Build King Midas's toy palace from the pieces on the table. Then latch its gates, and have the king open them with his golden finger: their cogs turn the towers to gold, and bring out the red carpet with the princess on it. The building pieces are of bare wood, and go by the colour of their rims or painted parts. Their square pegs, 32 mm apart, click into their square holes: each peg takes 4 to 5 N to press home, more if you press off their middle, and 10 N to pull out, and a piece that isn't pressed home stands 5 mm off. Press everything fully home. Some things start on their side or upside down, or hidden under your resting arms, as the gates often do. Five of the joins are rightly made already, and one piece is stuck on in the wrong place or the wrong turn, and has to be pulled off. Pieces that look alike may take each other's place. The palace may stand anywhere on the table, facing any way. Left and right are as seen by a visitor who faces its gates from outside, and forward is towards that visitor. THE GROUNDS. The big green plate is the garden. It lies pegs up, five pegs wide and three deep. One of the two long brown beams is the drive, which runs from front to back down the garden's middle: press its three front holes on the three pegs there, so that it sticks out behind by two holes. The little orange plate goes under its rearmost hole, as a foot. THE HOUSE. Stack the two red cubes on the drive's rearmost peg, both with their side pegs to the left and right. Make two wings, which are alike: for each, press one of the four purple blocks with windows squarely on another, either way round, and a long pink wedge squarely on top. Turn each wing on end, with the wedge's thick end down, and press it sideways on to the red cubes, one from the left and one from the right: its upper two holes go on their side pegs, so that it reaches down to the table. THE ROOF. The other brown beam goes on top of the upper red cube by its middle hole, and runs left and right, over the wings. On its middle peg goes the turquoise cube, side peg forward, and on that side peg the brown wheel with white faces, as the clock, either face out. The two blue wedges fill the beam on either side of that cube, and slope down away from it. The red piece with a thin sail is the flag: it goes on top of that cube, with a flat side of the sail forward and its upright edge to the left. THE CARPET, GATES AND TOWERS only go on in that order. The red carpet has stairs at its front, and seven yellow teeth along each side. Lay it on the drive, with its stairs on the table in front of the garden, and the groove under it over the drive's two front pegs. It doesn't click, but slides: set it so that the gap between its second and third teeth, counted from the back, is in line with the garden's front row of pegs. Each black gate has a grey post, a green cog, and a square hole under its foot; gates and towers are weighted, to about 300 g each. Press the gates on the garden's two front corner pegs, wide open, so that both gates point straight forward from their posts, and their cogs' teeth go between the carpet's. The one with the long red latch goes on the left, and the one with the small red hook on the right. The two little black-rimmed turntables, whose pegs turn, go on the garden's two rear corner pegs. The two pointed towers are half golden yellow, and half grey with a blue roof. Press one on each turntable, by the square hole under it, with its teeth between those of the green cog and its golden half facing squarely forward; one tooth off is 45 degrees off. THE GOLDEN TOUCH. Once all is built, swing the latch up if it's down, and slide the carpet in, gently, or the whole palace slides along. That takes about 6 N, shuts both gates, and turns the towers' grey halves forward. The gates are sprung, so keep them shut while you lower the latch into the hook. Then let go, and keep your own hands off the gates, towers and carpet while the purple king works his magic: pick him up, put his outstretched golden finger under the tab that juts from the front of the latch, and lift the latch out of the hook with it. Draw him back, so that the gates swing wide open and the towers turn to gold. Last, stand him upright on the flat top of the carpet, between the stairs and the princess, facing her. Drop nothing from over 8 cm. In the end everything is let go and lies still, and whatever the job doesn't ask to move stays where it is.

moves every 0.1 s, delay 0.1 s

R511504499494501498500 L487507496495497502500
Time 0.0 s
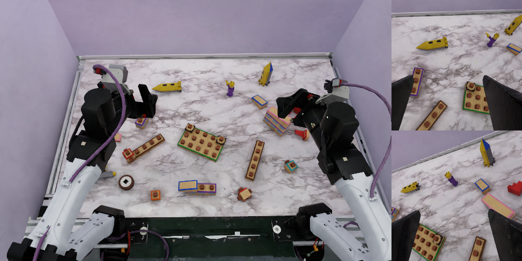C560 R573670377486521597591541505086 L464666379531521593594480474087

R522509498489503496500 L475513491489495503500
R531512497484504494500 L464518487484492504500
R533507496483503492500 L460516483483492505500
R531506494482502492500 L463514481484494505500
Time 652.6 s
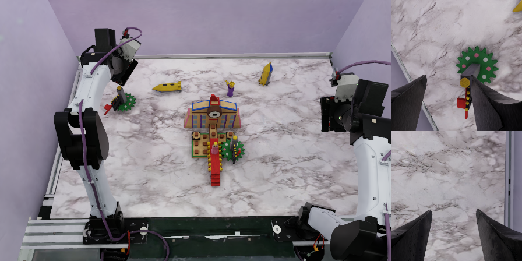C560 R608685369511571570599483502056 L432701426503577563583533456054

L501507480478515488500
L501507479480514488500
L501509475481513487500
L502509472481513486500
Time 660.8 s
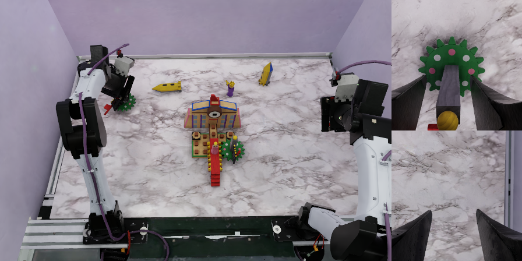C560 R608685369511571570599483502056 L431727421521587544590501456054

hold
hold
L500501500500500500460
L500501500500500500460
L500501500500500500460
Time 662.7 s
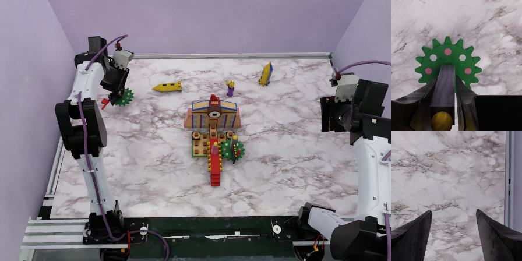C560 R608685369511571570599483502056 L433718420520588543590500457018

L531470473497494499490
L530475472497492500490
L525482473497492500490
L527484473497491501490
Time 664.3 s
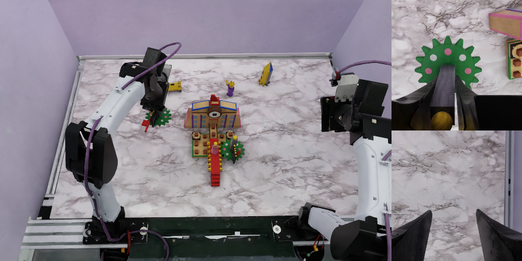C560 R608685369511571570599483502056 L472706389509592537598499479018

L524487475503488501490
L519489478503489502490
L522489476504489501490
L522490475505488501490
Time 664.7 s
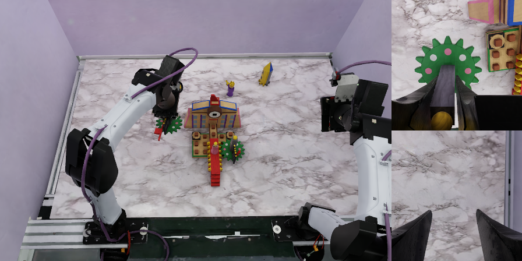C560 R608685369511571570599483502056 L482703381506592539599500485018

L518490477505488501490
L522490477506489501490
L523491478506488501490
L518493481506488501490
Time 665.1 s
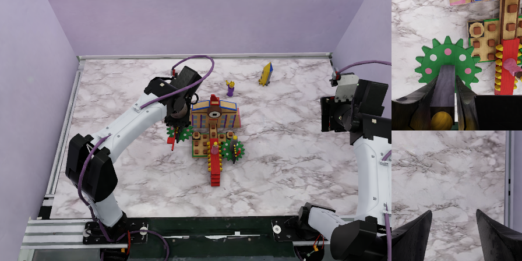C560 R608685369511571570599483502056 L492702372504590543600500491018

L516502485505490501490
L512508491505490501490
L509512495506491501490
L506507502506493501490
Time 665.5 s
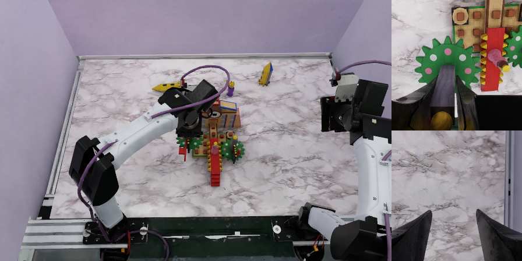C560 R608685369511571570599483502056 L499704365502590544600500496018

L505507507506495500490
L505506509506496500490
L504509510505496501490
L503509508505497501490
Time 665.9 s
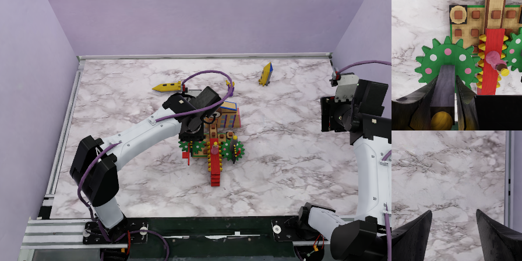C560 R608685369511571570599483502056 L500707364501589545600499500018

L503506508504498501490
L502508508504498502490
L502508508504498502490
L503509508504498502490
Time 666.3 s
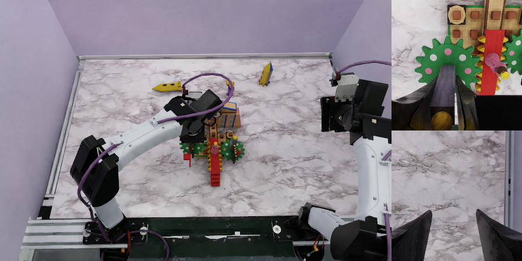C560 R608685369511571570599483502056 L501709364501589546600499501018

L502509508503499502490
L501507508503499503490
L501505509503499503490
L500505508503499503490
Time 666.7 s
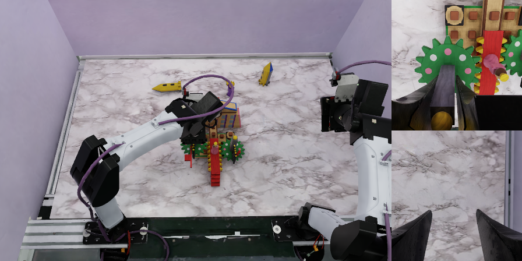C560 R608685369511571570599483502056 L502710364501588547600498501018

L500505508503499503490
L499505507503499503490
L499504507502499503490
L499504507502499504490
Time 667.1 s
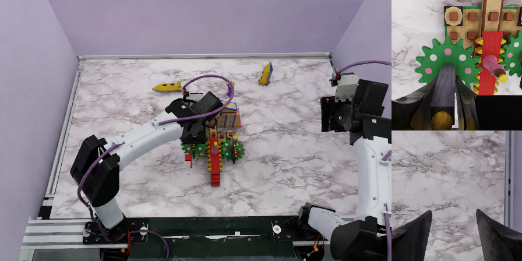C560 R608685369511571570599483502056 L502710364502588547600498501018

L499503507502499503490
L499503507502499503490
L499503507502499504490
L499503507502499503490
L499503507502499503490
L499503507502499503490
L499503507502499503490
L499503507502499504490
L499503507502499503490
L500501506502499502490
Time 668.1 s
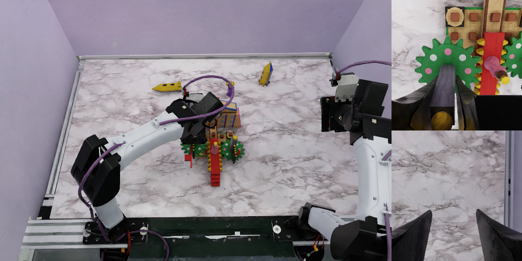C560 R608685369511571570599483502056 L502711364500588547600499501018

L501498505
L501498505
L501498505
L501498505
L501498505
L501498505
L501498504
L501498503
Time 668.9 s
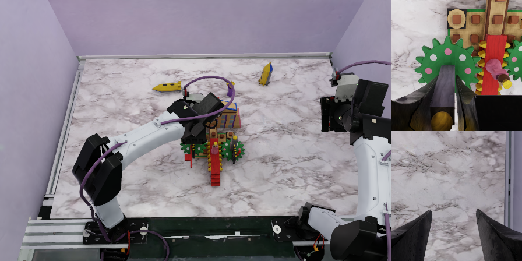C560 R608685369511571570599483502056 L502712365499588548600500502018

L501498503
L502498503
L504501502
L505504502
L507506501
L507508501
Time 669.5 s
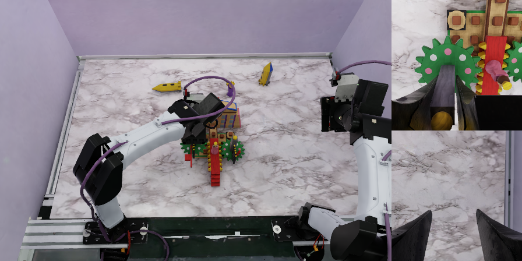C560 R608685369511571570599483502056 L502712365499588548600500502018

L507510500
L506511499
L503510499
L501511499501500500490
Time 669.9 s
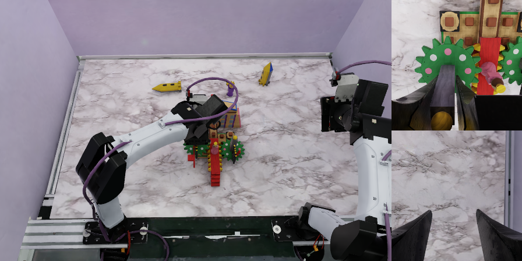C560 R608685369511571570599483502056 L504714365500587549600499501018

L500512499
L499511499
L500509500
L501508501502500498490
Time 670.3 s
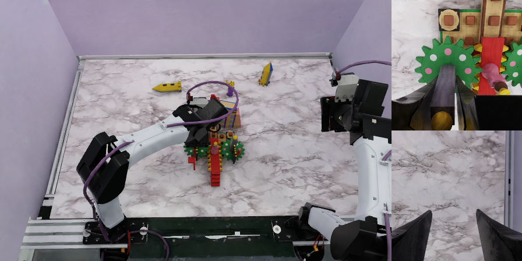C560 R608685369511571570599483502056 L504717365500587549600500501018

L500507500
L499505500
hold
L501497501
